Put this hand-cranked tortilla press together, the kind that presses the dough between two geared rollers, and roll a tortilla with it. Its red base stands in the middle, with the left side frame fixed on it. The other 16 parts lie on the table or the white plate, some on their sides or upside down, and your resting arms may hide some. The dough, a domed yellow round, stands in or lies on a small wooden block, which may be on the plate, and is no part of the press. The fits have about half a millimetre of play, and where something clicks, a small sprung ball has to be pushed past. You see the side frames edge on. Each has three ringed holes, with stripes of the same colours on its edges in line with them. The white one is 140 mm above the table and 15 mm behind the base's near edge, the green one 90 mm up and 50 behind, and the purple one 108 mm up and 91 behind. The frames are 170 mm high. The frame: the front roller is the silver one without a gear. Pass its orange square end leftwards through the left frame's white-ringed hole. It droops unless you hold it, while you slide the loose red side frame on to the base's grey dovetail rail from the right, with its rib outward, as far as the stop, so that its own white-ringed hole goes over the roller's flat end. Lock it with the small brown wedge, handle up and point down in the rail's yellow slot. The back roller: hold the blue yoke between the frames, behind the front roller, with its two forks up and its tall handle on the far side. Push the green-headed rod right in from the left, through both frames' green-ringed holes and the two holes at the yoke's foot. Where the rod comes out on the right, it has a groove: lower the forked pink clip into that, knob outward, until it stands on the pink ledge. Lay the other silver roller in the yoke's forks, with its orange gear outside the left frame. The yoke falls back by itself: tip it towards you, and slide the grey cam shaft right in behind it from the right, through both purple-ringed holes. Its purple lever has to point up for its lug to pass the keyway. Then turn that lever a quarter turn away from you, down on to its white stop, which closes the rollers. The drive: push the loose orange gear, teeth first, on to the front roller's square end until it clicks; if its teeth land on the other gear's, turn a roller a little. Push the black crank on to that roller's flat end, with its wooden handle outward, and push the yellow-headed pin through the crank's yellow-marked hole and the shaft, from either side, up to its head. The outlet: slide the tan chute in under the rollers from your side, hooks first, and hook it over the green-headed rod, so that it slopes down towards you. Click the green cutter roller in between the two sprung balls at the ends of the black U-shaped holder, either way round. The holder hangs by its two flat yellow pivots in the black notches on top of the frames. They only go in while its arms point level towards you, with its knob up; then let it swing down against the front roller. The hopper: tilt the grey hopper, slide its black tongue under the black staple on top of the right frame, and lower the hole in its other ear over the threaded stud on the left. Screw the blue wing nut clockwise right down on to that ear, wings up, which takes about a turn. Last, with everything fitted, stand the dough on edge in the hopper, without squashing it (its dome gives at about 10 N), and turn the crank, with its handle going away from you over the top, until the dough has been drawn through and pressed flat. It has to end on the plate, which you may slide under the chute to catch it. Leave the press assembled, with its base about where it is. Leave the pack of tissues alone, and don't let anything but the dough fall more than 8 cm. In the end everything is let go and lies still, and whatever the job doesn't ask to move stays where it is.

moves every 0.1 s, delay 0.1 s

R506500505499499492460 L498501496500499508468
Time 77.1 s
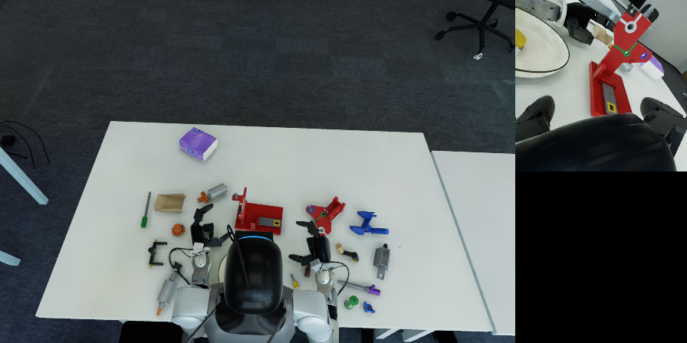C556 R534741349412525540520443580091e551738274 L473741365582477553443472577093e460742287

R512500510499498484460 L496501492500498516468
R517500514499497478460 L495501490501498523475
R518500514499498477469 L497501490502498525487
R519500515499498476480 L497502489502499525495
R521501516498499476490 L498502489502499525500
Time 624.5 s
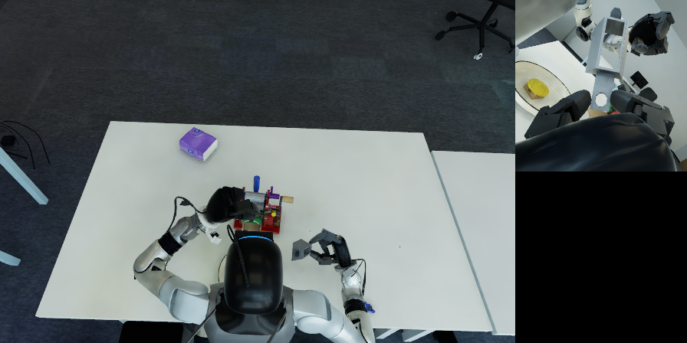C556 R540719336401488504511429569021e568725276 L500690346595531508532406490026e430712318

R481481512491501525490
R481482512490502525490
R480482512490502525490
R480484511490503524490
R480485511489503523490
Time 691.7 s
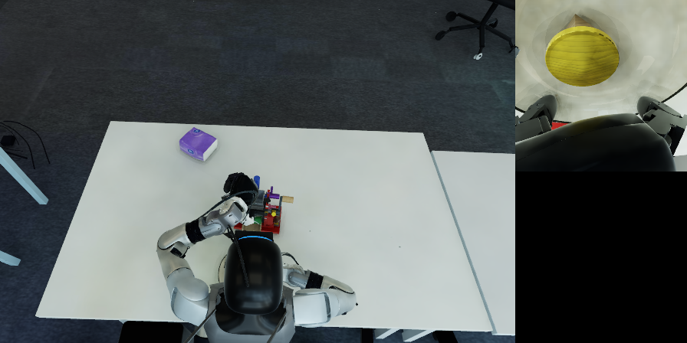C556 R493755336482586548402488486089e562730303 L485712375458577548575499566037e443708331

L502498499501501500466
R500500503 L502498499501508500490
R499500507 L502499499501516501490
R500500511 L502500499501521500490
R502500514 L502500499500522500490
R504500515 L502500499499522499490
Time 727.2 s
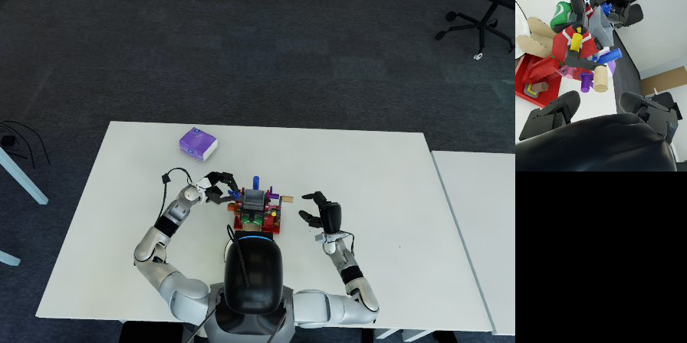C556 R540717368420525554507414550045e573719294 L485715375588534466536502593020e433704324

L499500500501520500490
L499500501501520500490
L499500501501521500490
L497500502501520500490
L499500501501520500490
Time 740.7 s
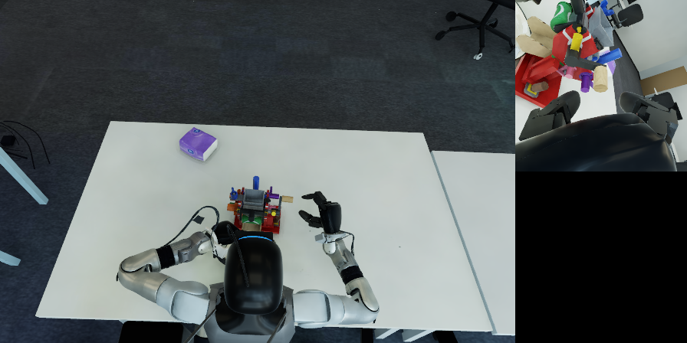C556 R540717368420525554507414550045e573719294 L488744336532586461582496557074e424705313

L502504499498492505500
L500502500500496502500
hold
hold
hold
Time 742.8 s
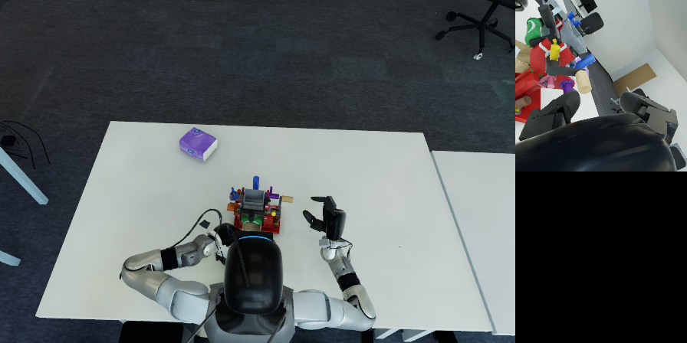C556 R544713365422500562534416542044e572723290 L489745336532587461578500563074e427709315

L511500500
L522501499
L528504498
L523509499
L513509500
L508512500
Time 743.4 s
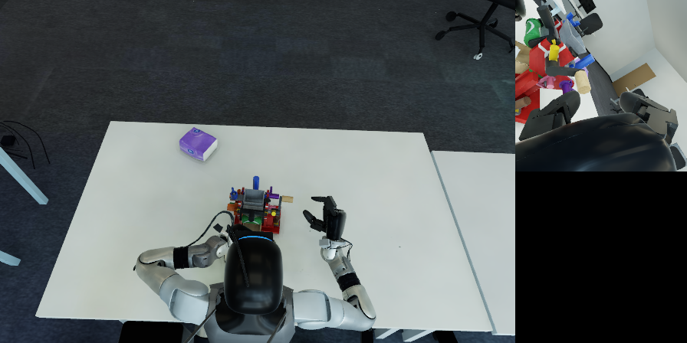C556 R544713365422500562534416542044e572723290 L500746335533586461578499562074e432713320

L505514500
L507514499
L504512500
L502511499
L501510499
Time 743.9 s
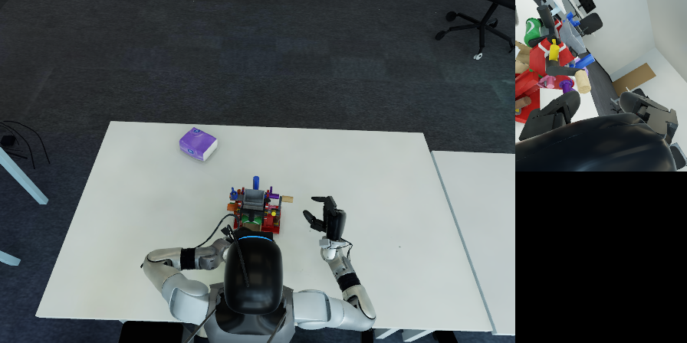C556 R544713365422500562534416542044e572723290 L502751335532587461577500563074e435717321

L501509498
L501508498
L501509498
L501509498
L500506498
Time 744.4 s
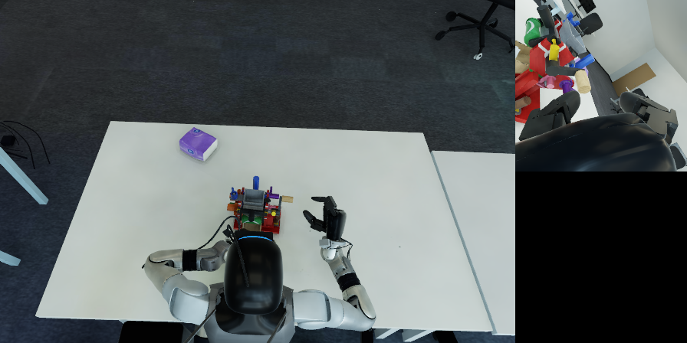C556 R544713365422500562534416542044e572723290 L503754335532587462577500563074e436718321

L500503499
L500501499
hold
L500501498
L500501498
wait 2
L500501498
hold
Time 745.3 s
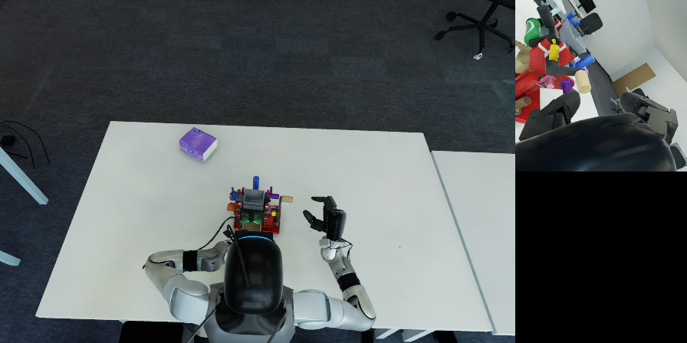C556 R544713365422500562534416542044e572723290 L502755335531587461577500563074e436718320

hold
hold
hold
L500499500
hold
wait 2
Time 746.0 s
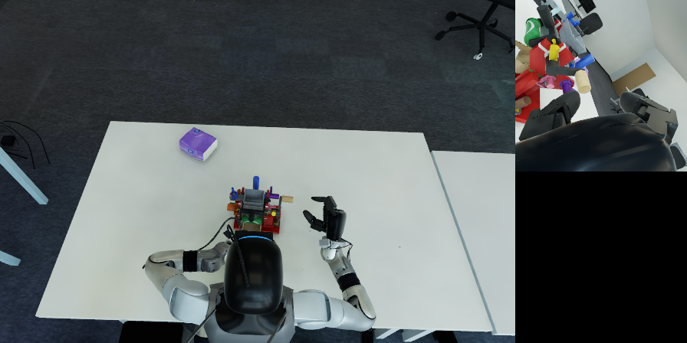C556 R545713365422500562534416542044e572723290 L502755334531587461578500563074e436718320

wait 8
L500500501500500500495
L500500501500500500495
L500500500500500500495
L500500500500500500495
L500500500500500500495
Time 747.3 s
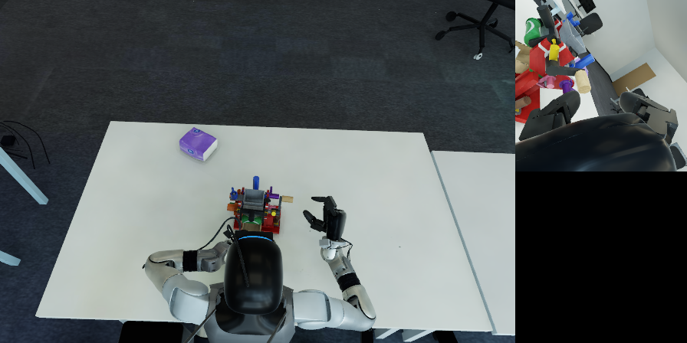C556 R545713365422500562534416542044e572723290 L502754334531587461578500563072e436718320

L500500500500500499495
L500500500500500499495
L501500500500500499495
L501500501500500500495
L500500501500500500495
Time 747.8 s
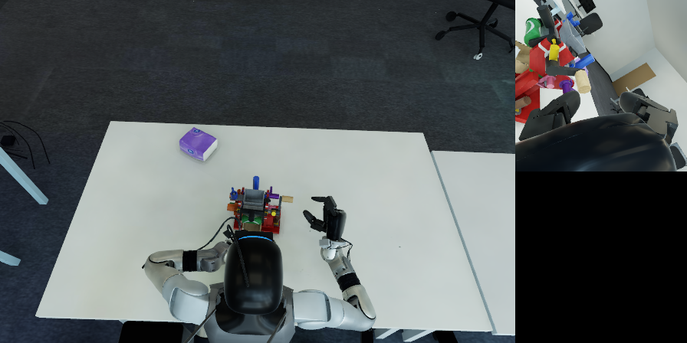C556 R545713365422500562534416542044e572723290 L502754334531587461578500562066e436718320

L500500501500500500495
L500501500499500500495
L500500500499500500495
L500500500500499500495
L500500500500499500495
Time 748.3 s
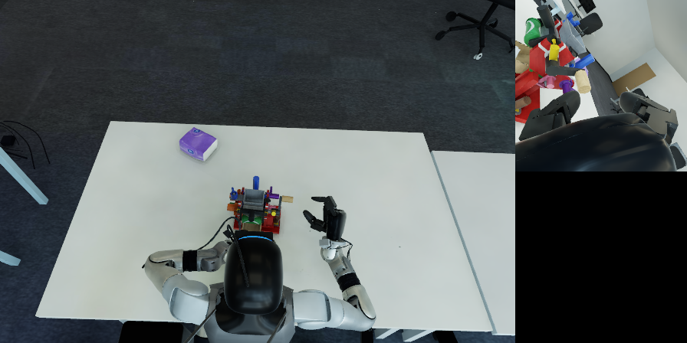C556 R545713365422500562534416542044e572723290 L502754334531587461578500562061e436718321

L501500500500500499495
L501500500500500499495
L501500500500500499495
L500501500500499500495
L500501500500499500495
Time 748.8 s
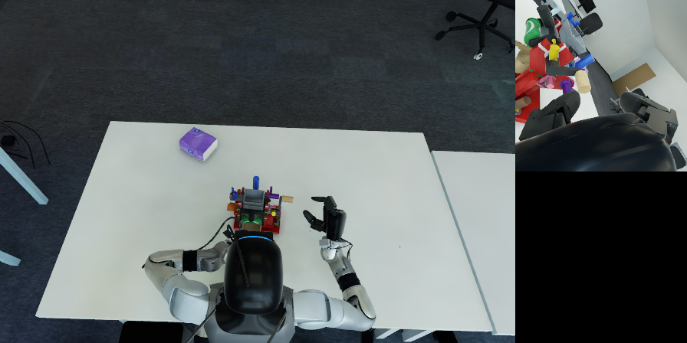C556 R545713365422500562534416542044e572723290 L502754334531587461578500562054e436718321

L500501500500500500495
L501500500500500499495
L501500499499500499495
L500501500500500500495
L500501500500500500495
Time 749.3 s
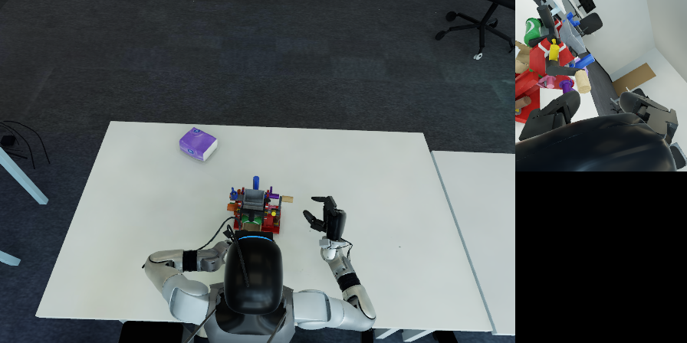C556 R545713365422500562534416542044e572723290 L502754334531587461578500562052e436718321

L500501500499500500508
hold
L500496500
L500490500
L501480499
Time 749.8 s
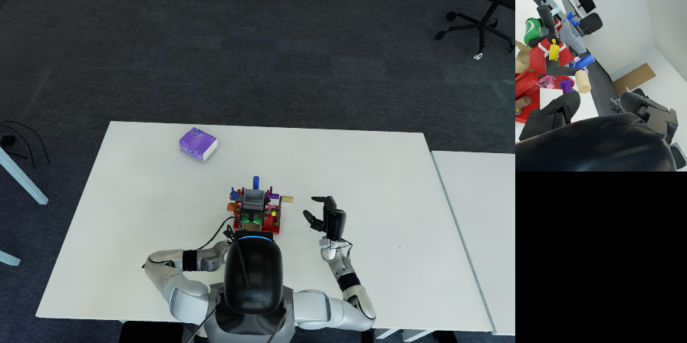C556 R545713365422500562534416542044e572723290 L502753335531587461578500562052e436717321

L501474499
L501469499
L500468499
L500478499
L500490499
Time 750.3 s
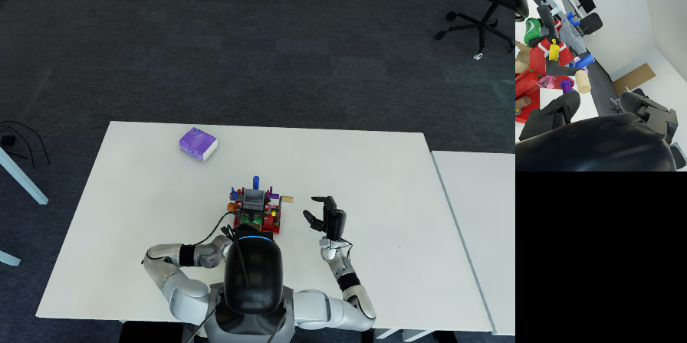C556 R545713365422500562534416542044e572723290 L503741335531587461578500562052e436713323

hold
hold
hold
L499495503506501494500
L498491506512502489500
L496485508517503486500
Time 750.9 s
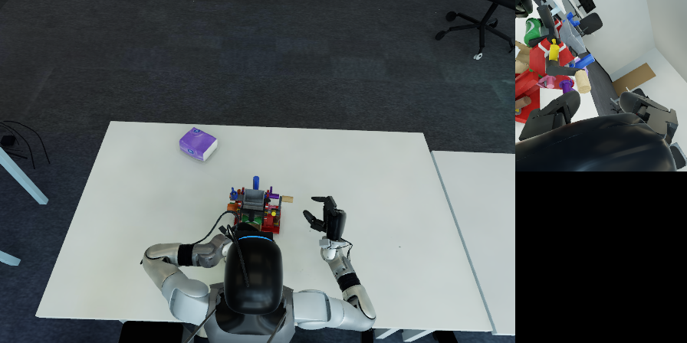C556 R545713365422500562534416542044e572723290 L501740336537587467578491562052e433712321

L497480507520504485500
L496476506520504485500
L496474506521504486500
L495470507521504488500
L494467508522504489500
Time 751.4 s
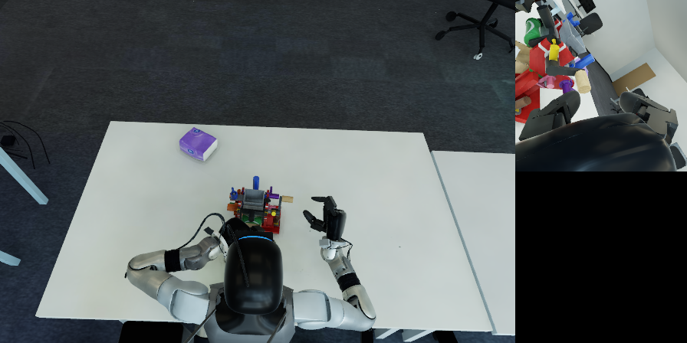C556 R545713365422500562534416542044e572723290 L499731339551585488576462553052e426709314

L494464510522504490500
L494463511522503491500
L494461515523502493500
L494461519523501495500
L495460525523500497500
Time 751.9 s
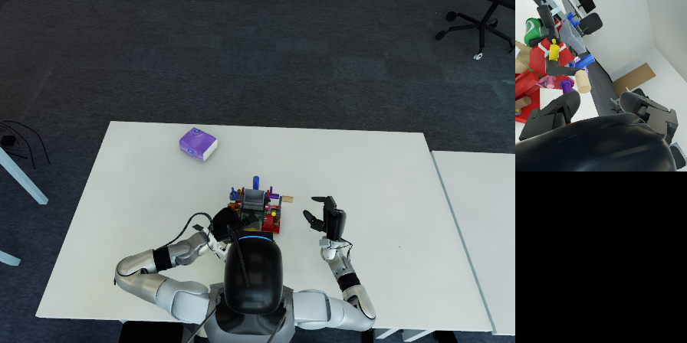C556 R545713365422500562534416542044e572723290 L496715345561578513572439533052e423702312

L496459529523499498500
L497461534523498501500
L499462536523498502500
L500467539522497505500
L501471541520496507500
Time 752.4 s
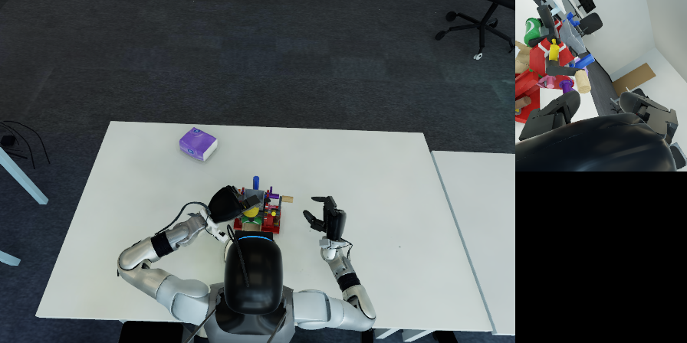C556 R545713365422500562534416542044e572723290 L498697357562569538572431507052e426698318

L502479541519495510500
L502486540518495512500
L502495537516495515500
L502500533515495516500
L501507526514495517500
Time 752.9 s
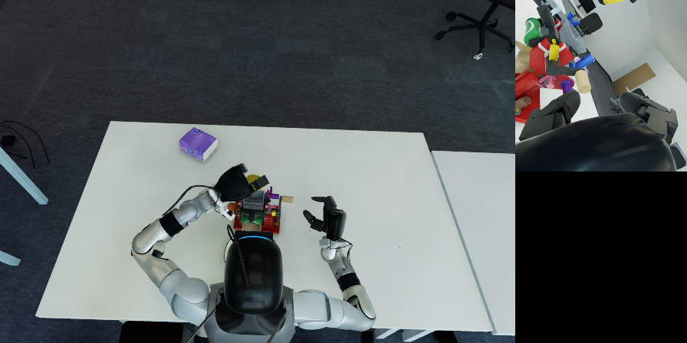C556 R545713365422500562534416542044e572723290 L501690372549564560583445491052e433695326

L500512522513495518500
L499517515512496519500
L499520509511496520500
L498521504509496519500
L498517501507497516500
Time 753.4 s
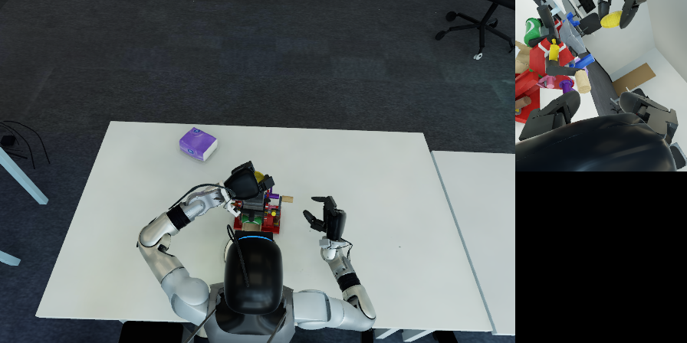C556 R545713365422500562534416542044e572723290 L501699377525563573596475488052e436693329

L499513500506498513500
L498508501504498508500
L498506501503498507500
L498505501503499507500
L498506501503498508500
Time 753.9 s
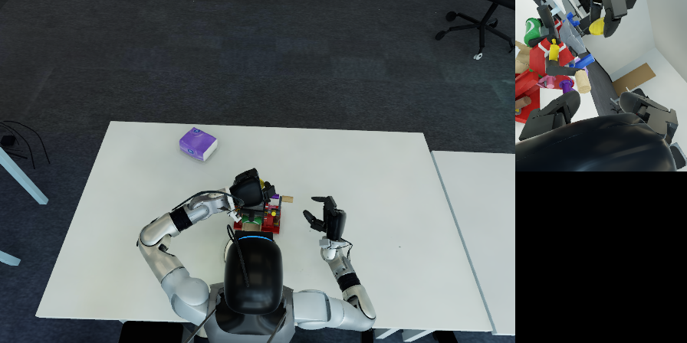C556 R545713365422500562534416542044e572723290 L501703376517562577599488488052e436693330

L499506500503499508500
L499506500503498508500
L499504501502499506500
L499501502501499503500
L499499502
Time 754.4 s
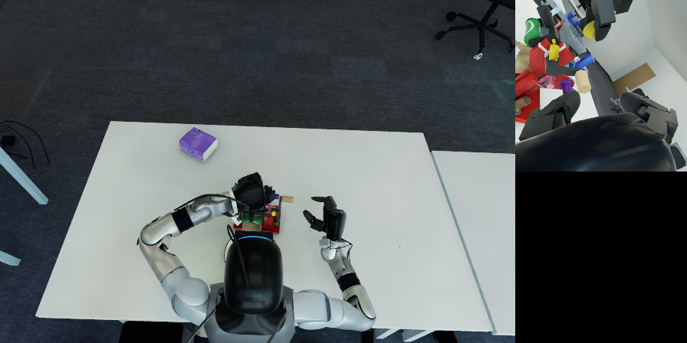C556 R545713365422500562534416542044e572723290 L501706375510561578599499488052e437692330

L499498503
L499497503
L499497503
L499497503
L499497502
L499497502
L499497503
L499497503
L498497503
L499497503
L499497503
L499497503
L499497502
L499497502
L499497503
L498497503
L498497503
L499497503
L499497503
L499497503
L499497503
L498497503
L499497503
L499497502
L499497503
L499497503
L498497503
L499497502
L499497502
L499497503
L499497503
L498497503
L498497503
L498497503
L499497503
L499497503
L499497502
L499497502
L499497502
L499497502
L500497502
L499497502
L500498502
L500498501
L499498502
L499497502
L499498502
L499498502
L499497502
L499497502
L499498502
L499503501
L499507501
L498507501
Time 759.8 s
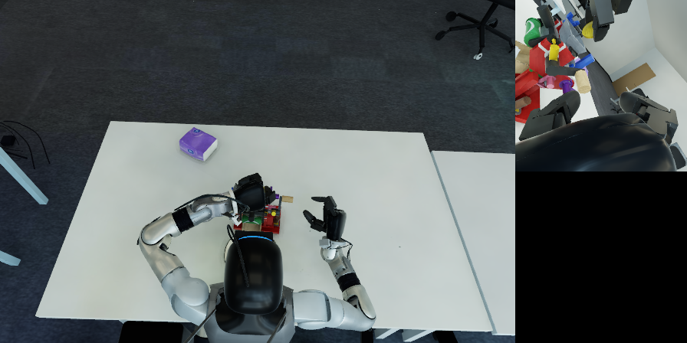C556 R545713365422500562534416542044e572723290 L500707375509561579599499489052e437693330

L499506500
L499506500
L499507501
L499504501
L499504500
